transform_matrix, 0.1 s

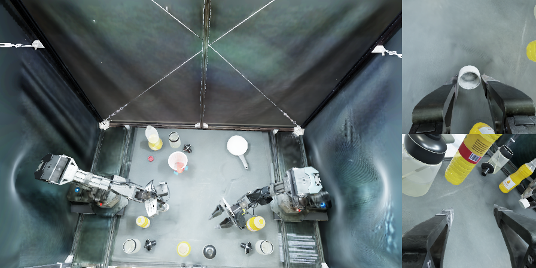R -122 -69 98, -52 81 -28, 59 58 56, 51. L -53 169 78, -11 -58 -81, -91 -27 32, 29. Camera -221 8 1250, 44 -1 -90, 3 -100 2
right matrix: -0.615 0.591 -0.522 -0.122 -0.131 0.577 0.806 -0.069 0.778 0.564 -0.277 0.098; gripper: 0.051
left matrix: 0.400 -0.909 -0.112 -0.053 -0.772 -0.268 -0.577 0.169 0.494 0.318 -0.809 0.078; gripper: 0.029

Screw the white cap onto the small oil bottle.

right matrix: -0.726 0.548 -0.415 -0.101 -0.128 0.486 0.865 -0.065 0.675 0.681 -0.283 0.105; gripper: 0.050
left matrix: 0.367 -0.924 -0.106 -0.045 -0.682 -0.190 -0.706 0.149 0.632 0.331 -0.700 0.089; gripper: 0.000
